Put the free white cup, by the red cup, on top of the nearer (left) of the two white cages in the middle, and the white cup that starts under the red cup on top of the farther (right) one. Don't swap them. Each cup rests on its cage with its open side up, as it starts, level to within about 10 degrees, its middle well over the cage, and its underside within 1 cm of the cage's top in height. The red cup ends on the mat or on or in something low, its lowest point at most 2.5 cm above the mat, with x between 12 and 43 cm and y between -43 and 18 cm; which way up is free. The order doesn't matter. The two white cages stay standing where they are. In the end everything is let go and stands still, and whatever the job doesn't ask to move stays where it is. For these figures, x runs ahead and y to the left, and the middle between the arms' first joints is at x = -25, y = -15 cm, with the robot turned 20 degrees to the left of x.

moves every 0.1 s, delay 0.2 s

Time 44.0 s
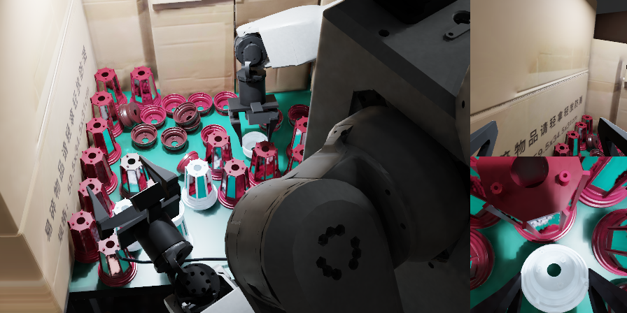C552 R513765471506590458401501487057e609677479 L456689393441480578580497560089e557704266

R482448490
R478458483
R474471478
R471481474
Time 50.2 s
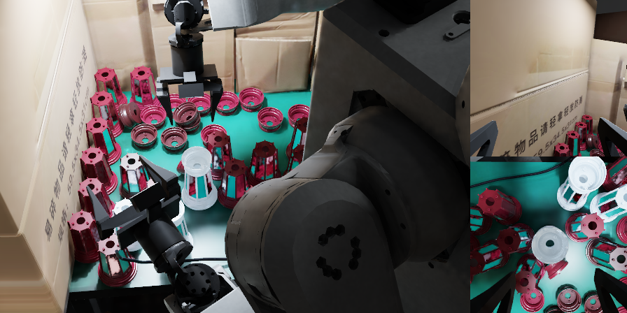C552 R482722447504591459401499488073e586663484 L456689393441480578580497560089e557704266

hold
hold
hold
hold
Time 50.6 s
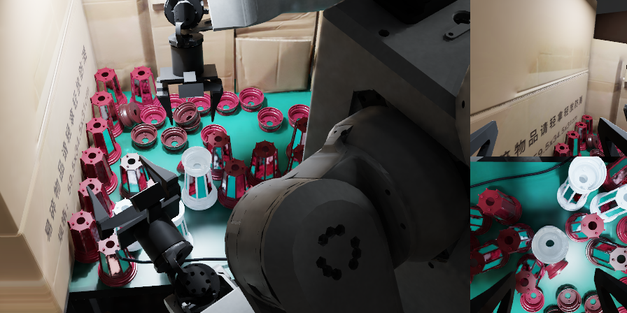C552 R482722447504591459401499488073e586663484 L456689393441480578580497560089e557704266

done
